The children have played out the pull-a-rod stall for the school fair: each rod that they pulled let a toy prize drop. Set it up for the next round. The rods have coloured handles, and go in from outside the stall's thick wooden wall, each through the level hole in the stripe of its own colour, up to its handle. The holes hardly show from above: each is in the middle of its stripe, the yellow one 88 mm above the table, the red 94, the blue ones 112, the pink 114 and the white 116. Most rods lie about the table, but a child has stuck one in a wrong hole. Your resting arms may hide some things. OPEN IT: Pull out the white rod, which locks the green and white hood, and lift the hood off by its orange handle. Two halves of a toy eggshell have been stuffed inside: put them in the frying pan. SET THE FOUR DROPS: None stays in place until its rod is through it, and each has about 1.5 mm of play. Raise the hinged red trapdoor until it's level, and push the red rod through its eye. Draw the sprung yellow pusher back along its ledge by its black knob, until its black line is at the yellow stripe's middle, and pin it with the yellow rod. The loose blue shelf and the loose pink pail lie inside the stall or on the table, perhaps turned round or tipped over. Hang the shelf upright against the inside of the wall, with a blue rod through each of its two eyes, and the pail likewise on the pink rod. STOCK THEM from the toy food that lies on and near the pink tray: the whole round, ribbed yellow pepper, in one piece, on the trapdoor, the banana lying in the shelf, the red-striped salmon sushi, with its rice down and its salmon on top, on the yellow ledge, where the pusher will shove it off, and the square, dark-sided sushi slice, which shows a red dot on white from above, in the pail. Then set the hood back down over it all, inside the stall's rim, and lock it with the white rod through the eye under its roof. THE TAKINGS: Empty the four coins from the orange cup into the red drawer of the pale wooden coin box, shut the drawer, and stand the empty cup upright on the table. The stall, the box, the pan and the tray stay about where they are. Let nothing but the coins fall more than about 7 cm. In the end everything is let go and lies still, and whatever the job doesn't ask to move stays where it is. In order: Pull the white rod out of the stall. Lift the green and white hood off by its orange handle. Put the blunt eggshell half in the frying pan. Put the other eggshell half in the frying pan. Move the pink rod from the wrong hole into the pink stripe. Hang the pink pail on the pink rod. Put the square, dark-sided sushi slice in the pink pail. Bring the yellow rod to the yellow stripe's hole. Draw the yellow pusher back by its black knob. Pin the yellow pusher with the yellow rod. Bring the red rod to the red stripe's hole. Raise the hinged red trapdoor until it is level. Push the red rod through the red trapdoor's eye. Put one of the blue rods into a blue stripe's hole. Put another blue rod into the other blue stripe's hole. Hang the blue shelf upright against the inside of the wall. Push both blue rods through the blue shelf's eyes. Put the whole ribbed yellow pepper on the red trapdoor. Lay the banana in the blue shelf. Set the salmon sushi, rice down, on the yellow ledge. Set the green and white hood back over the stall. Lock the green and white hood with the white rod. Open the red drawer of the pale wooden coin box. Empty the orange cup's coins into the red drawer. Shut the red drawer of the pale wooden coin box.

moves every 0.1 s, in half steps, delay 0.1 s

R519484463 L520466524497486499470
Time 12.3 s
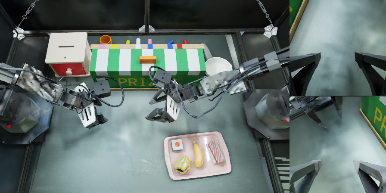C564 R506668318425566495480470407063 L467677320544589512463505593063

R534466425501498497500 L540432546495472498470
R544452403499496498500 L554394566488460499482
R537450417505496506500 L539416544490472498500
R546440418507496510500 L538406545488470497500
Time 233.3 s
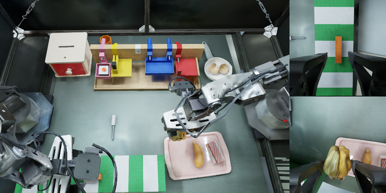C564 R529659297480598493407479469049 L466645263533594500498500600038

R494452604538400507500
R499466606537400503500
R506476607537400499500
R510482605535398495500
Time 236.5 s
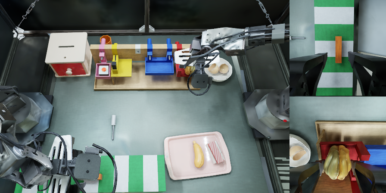C564 R547668366499596527600500503051 L466645263533594500498500600038

hold
hold
hold
hold
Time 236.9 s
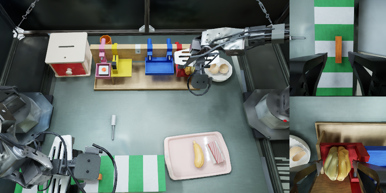C564 R547668365499596526600500504058 L466645263533594500498500600038

hold
hold
hold
R495466502502500504500
R489432505501500508500
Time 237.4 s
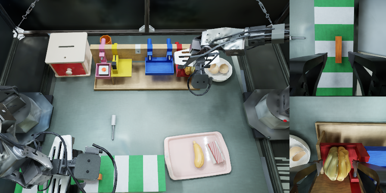C564 R547668365499597526600500504058 L466645263533594500498500600038

R488408497501500508495
R491398489501500506495
R477418440494500507494
R461436393489498509500
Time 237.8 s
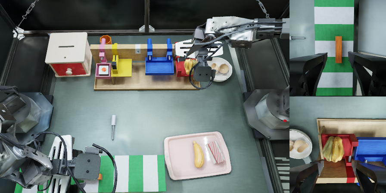C564 R545655364497597526600502504053 L466645263533594500498500600038

R454470354484496509500
R459496341483496506500
R477514366486496502500
R492526394490496498500
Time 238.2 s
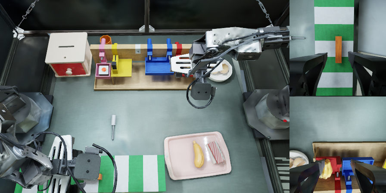C564 R539651340493598517600506505050 L466645263533594500498500600038

R499520444
R505516476
R506510495
R508508499
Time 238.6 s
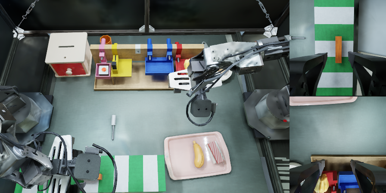C564 R537653330492599514600507507050 L466645263533594500498500600038

R506506499
R506506499
R504506500
R503504501
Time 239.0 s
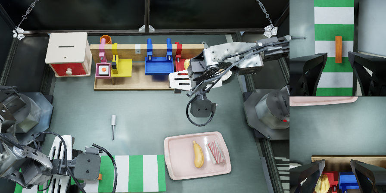C564 R538654330493599514600506507050 L466645263533594500498500600038

hold
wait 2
R500514467496500500500
R501528434494500501500
R506538405491498500500
